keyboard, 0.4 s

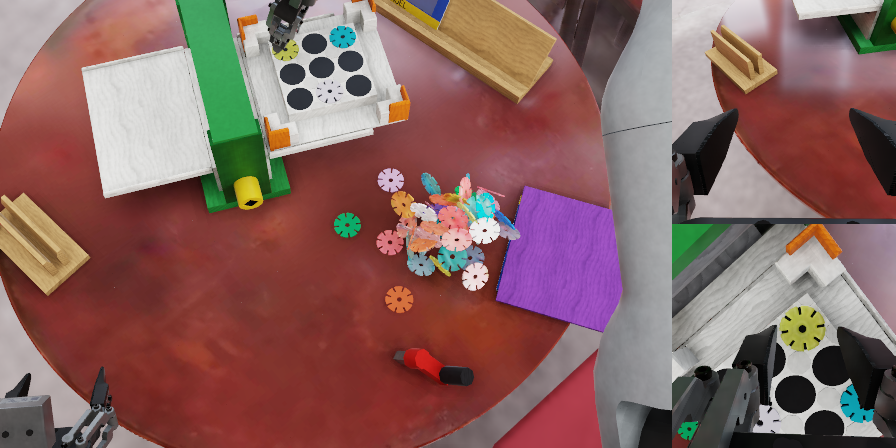R -63 836 630, -23 97 11, 43 0 90, 41. L -274 818 194, -8 53 85, 100 0 9, 74. Camera 971, 0 91 41, 100 0 0

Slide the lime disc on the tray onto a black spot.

R> f18 s2 x1 L> x1
